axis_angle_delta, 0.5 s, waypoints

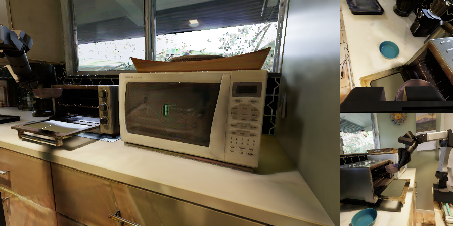R 291 272 226, 40 70 -59, 91 -26 32, 4. Camera -43 -606 260, 86 49 -17, 50 -87 1

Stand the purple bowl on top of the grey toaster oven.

position: 8.7 0.9 9.6; rotation: 0.27 -0.59 -0.76 10.3; gripper: 0.0
